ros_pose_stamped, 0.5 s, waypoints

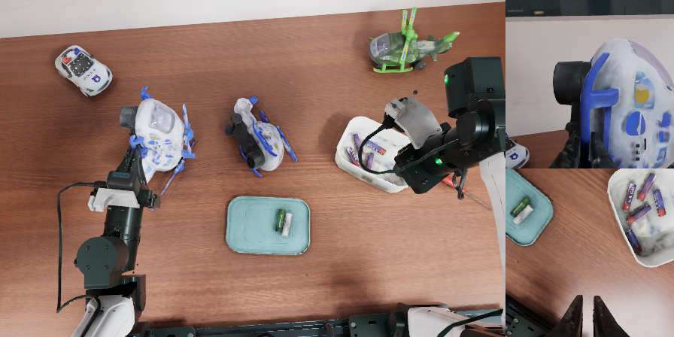R 260 -223 252, 15 21 -97, 53 -84 -10, 6. L 320 217 245, 97 -17 18, -16 -98 -6, 5. Camera 54 33 900, 32 -2 -95, -6 -100 0
right_pose: {position: {x: 0.2599, y: -0.2233, z: 0.2524}, orientation: {x: -0.955, y: -0.268, z: -0.099, w: 0.080}}
right_gripper: {position: 0.0060}
left_pose: {position: {x: 0.3201, y: 0.2170, z: 0.2446}, orientation: {x: 0.636, y: -0.076, z: 0.767, w: 0.043}}
left_gripper: {position: 0.0052}

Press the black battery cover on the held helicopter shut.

right_pose: {position: {x: 0.2599, y: -0.2232, z: 0.2524}, orientation: {x: -0.955, y: -0.268, z: -0.098, w: 0.079}}
right_gripper: {position: 0.0057}
left_pose: {position: {x: 0.3178, y: 0.3292, z: 0.2135}, orientation: {x: 0.615, y: 0.265, z: 0.728, w: 0.146}}
left_gripper: {position: 0.0000}
